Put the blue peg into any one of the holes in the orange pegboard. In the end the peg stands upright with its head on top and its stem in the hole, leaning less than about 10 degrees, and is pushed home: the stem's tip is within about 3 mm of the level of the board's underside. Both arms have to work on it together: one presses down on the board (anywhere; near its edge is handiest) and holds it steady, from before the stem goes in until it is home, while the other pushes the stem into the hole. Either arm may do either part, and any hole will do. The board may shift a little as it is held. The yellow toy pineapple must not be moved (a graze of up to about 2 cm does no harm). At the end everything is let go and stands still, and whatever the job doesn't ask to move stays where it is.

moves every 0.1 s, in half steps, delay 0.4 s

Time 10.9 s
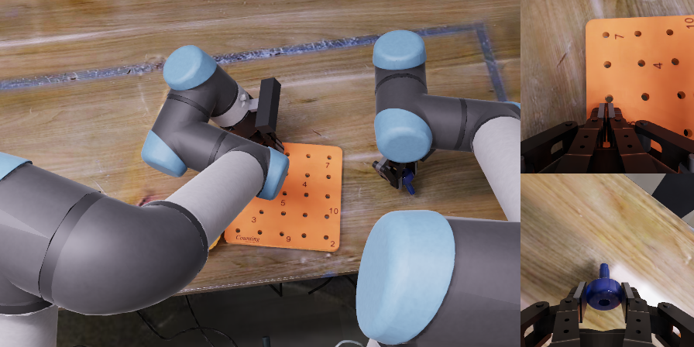C567 R568772363517595474431493428032 L512780380550587494489499401001

R496492499510494513490
R496492499509494511490
R496494499509494511490
R498494500509494511490
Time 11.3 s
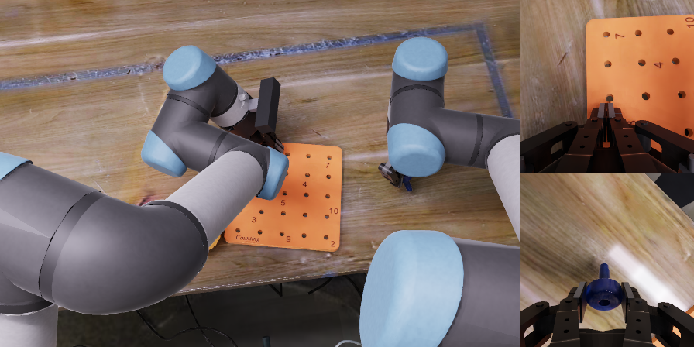C567 R567771364508598483436492424032 L512780380550587494489500401001

R498494500509496511490
R498494500507496509490
R496496497507496509490
R498496500507496509490
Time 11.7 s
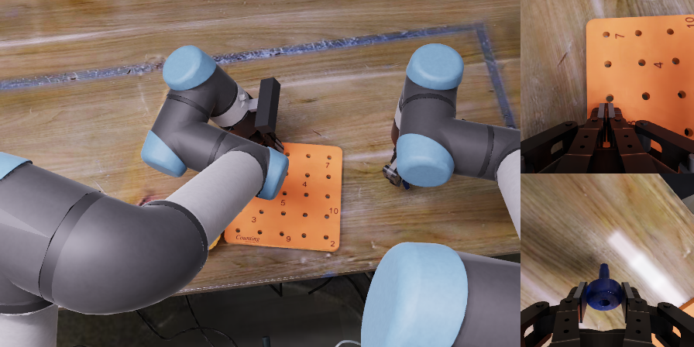C567 R566769364501599489439492421032 L512780380550587494489500401001

R498496498509496509490
R498494500509496509490
R496494497507494509490
R496494499507496511490
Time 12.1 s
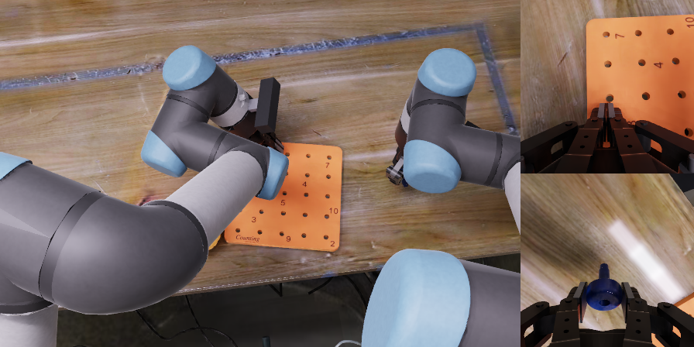C567 R566769364496600493442492419032 L512780380550587494489500401001

R496494499507496509490
R498496500505498507490
hold
hold
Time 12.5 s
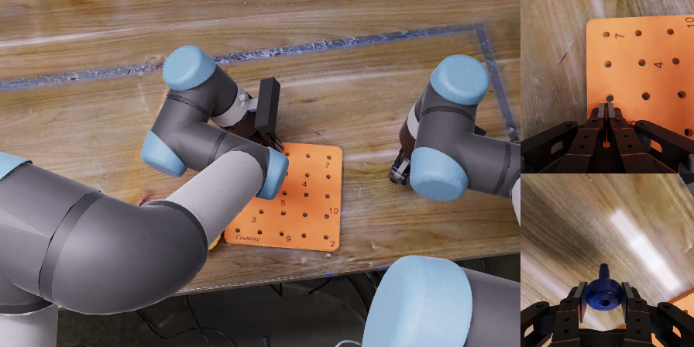C567 R565768365490599497445492417032 L512780380550587494489500401001

hold
hold
hold
hold
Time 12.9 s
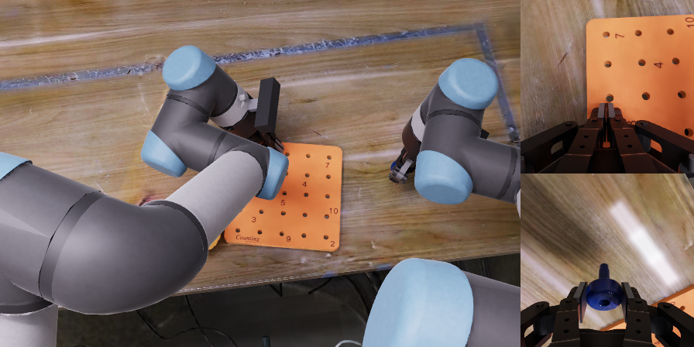C567 R565767365487599499446493416032 L512780380550587494489500401001

hold
R485504510505498505490
R441512533516492518490
R389520558526484534490
R354518567532478545490
R357510558531478542490
R397502535524482531490
R450502514510490515490
